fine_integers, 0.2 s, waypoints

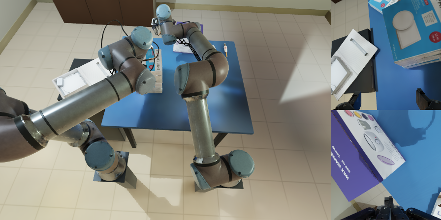R 890 36 189, 58 -11 -81, -58 64 -50, 0. L 416 231 304, 28 35 -89, -9 -91 -39, 88. Camera -189 28 986, 49 1 -87, 5 -100 2
88996,3627,18906,-10462,23563,-4751,0,41565,23130,30395,-27215,2092,-3647,8760

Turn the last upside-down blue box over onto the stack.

92030,2968,17506,-10443,23222,-5245,5,41456,23181,30466,-27224,2093,-3605,8724
